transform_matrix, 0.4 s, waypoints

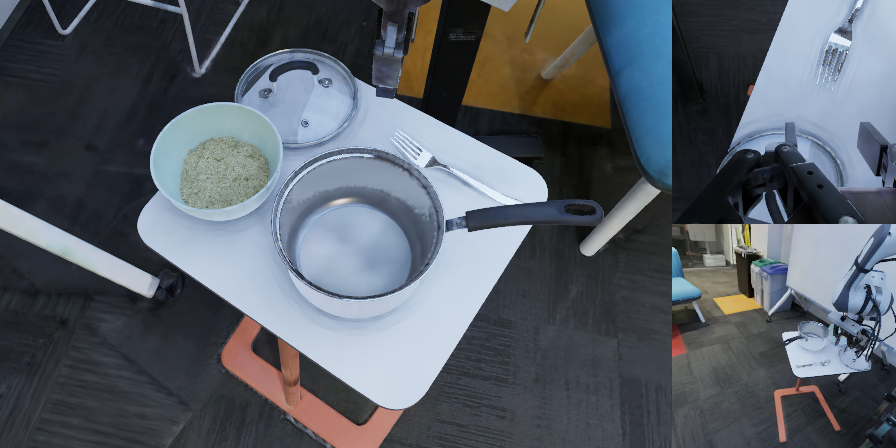R 459 -183 114, 2 0 -100, 98 -22 2, 46. Camera 886 -256 571, -46 1 -89, 3 100 0
matrix: 0.219 0.976 0.017 0.459 0.976 -0.219 0.000 -0.183 0.004 0.017 -1.000 0.114; gripper: 0.046

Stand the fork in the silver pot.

matrix: 0.561 0.828 -0.004 0.527 0.828 -0.561 0.007 -0.098 0.003 -0.008 -1.000 0.075; gripper: 0.041
